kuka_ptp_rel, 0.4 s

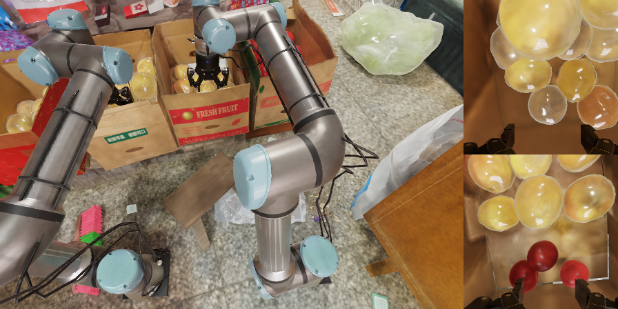R joints 104 -69 59 -74 -84 194, 551 11 161, -12 7 -99, 0 -100 -7, 64. L joints 76 -93 84 -74 -91 -203, 449 319 177, -12 1 -99, 16 -99 -3, 80. Camera -107 -39 795, 52 -2 -85, -7 -100 -2

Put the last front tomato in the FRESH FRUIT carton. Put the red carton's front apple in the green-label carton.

R: PTP_REL {A1 0.52, A2 -0.45, A3 -2.74, A4 2.18, A5 -0.97, A6 0.59}
R: GRIP(87.6)
L: PTP_REL {A1 -0.35, A2 0.16, A3 -2.99, A4 1.85, A5 0.45, A6 -0.42}
L: GRIP(87.5)
